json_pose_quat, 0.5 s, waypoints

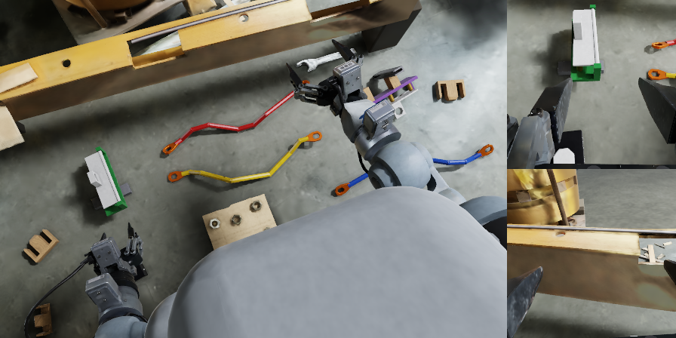R 417 -212 375, 95 14 -28, 14 -99 -1, 101. L 242 286 211, 72 2 -69, 4 -100 2, 56. Camera 101 23 1206, 16 -6 -98, -35 -94 0
{"right": {"position": [0.417, -0.212, 0.375], "rotation": [0.048, -0.799, -0.051, -0.598], "gripper": 0.101}, "left": {"position": [0.242, 0.286, 0.211], "rotation": [0.002, 0.920, 0.025, 0.391], "gripper": 0.056}}

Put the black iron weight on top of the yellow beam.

{"left": {"position": [0.150, 0.329, 0.109], "rotation": [-0.020, 0.962, 0.071, 0.263], "gripper": 0.055}}
